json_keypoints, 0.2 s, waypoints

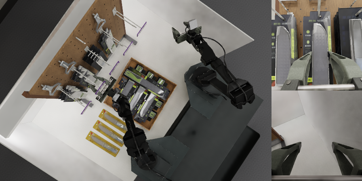R 288 -433 272, 75 -35 -56, -48 -87 -9, 68. L 491 96 356, 88 0 48, 0 -100 0, 38. Camera 251 54 1436, 3 -4 -100, -82 -57 0
{"right": {"points": [197.7, -391.2, 339.6, 308.8, -394.7, 276.3, 266.6, -472.0, 268.3]}, "left": {"points": [385.6, 95.3, 298.9, 491.0, 66.6, 356.3, 490.8, 124.4, 356.4]}}

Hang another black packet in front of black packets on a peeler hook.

{"right": {"points": [197.8, -391.1, 339.7, 309.0, -394.5, 276.5, 266.7, -471.9, 268.4]}, "left": {"points": [392.9, 96.5, 301.6, 498.9, 86.7, 357.9, 499.0, 106.7, 357.7]}}
